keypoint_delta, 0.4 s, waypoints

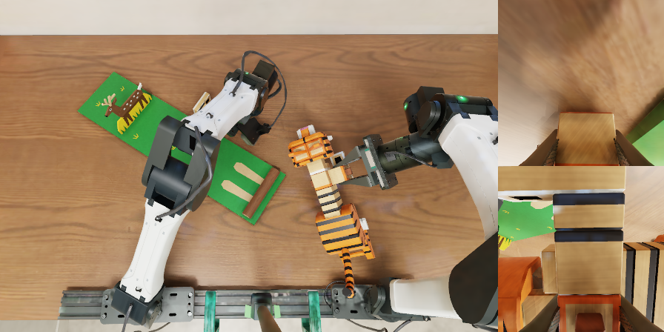R 189 598 189, -72 69 -9, 30 19 -93, 31. L -72 764 397, -42 87 24, -50 0 -87, 31. Camera 784, 0 95 33, 100 0 0

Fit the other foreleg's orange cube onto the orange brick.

R493501507507502469488490527 L491458499530506525497504472
